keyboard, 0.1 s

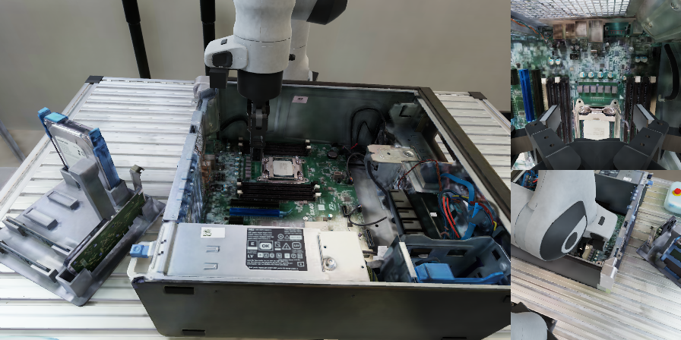R 21 375 455, 0 100 -9, 0 9 100, 85. Camera 459, 4 70 71, 100 -5 0

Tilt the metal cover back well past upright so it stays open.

> d9
